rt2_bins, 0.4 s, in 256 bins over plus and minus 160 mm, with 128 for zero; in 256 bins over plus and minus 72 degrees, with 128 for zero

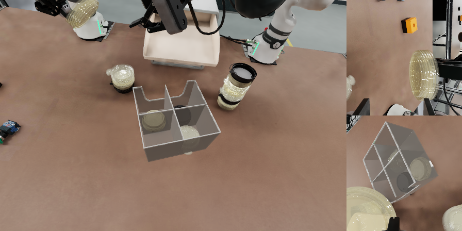R 485 -287 335, 18 73 -66, -16 -64 -75, 2. L 511 -133 384, -22 -82 -53, -7 -53 84, 64. Camera 932 5 567, -59 2 -81, -9 99 9

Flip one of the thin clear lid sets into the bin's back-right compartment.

0 128 128 128 128 128 128 255 119 93 122 123 127 127 72
